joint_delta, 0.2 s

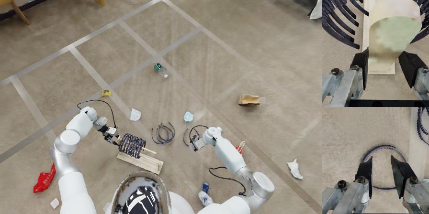R joints -18 41 -36 77 -27 16 -54, 478 -259 131, 11 25 -96, 76 60 25, 23. L joints -14 -60 101 -35 -62 -34 74, 456 232 164, -33 -56 -76, -93 34 16, 38. Camera 57 -30 1510, 45 0 -89, 3 -100 2

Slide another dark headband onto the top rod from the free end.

R529522483448467548485500 L500500500500500500500462
